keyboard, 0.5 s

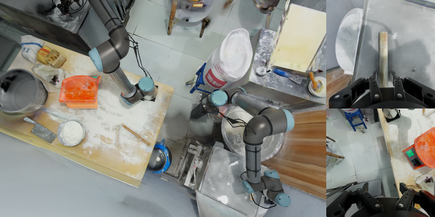R -576 940 810, 0 100 0, -57 0 -82, 88. L 693 1310 -358, 0 100 2, -98 0 18, 43. Camera 1379, 0 99 17, 100 0 0

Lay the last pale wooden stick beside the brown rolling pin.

L> d1 x40
